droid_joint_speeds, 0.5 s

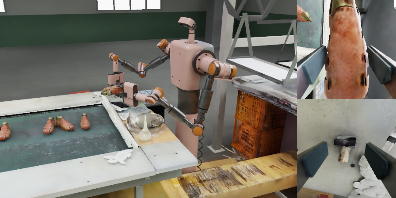R joints 131 -46 -99 -90 49 124 -101, 412 -530 49, 1 1 -100, 94 34 2, 58. L joints -101 -92 120 -116 -49 47 -57, 526 26 244, 46 -89 -1, 2 0 100, 60. Camera 938 1743 827, -32 -88 -34, -94 34 0

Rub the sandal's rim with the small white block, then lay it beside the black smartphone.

[-0.08, -0.01, -0.02, 0.04, -0.03, -0.12, -0.02, 0.35, 0.00, 0.00, 0.00, 0.00, 0.00, 0.00, 0.00, 0.75]
